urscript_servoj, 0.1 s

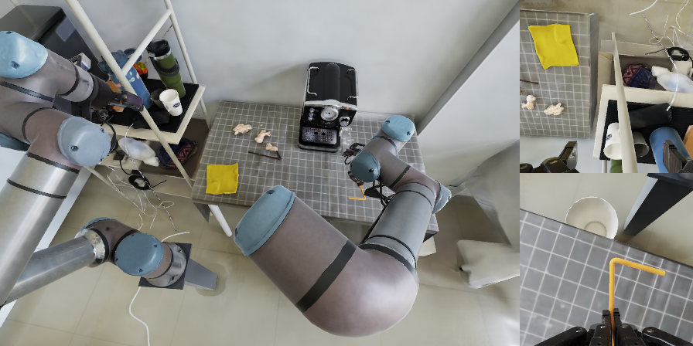R joints 50 -110 136 -116 -90 -53, 319 -403 136, 0 0 -100, -23 97 0, 4. L joints 72 -127 112 -103 -81 -15, 377 361 434, 49 -1 -87, 1 100 0, 88. Camera -107 -86 930, 49 6 -87, 7 -100 -4
servoj([0.8689, -1.9163, 2.3797, -2.0284, -1.5758, -0.9246]) # right
rq_move(243) # right
servoj([1.2497, -2.2081, 1.9554, -1.8039, -1.4212, -0.2626]) # left
rq_move(0) # left

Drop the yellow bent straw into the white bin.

servoj([0.4135, -1.9622, 2.3777, -1.9083, -1.5197, -1.2335]) # right
rq_move(255) # right
